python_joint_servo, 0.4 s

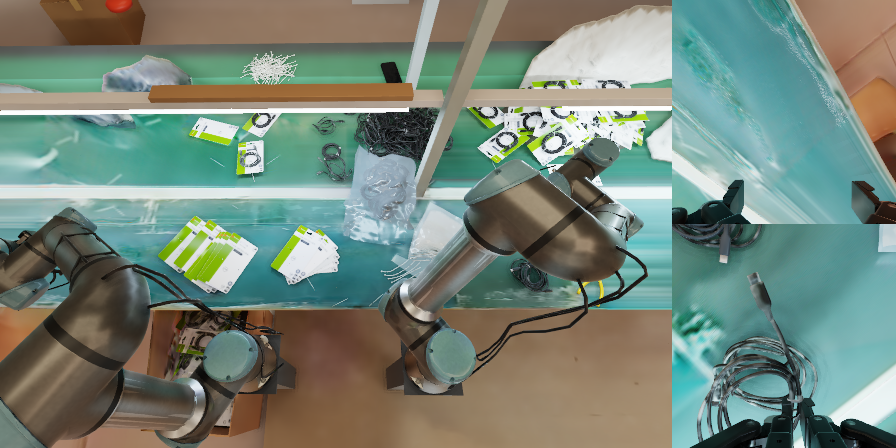R joints 37 -68 102 -131 -89 -12, 482 -668 100, 9 -8 -99, 65 76 0, 10. L joints 146 -83 110 -147 -91 1, 239 848 242, 29 41 -86, -82 57 0, 88. Camera -97 -4 1089, 46 2 -89, 1 -100 -1
right.servo_j([0.646, -1.180, 1.781, -2.293, -1.545, -0.215])
right.gripper.move(0.010)
left.servo_j([2.549, -1.442, 1.921, -2.574, -1.582, 0.022])
left.gripper.move(0.088)

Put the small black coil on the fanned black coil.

right.servo_j([0.646, -1.131, 1.814, -2.372, -1.546, -0.215])
right.gripper.move(0.000)
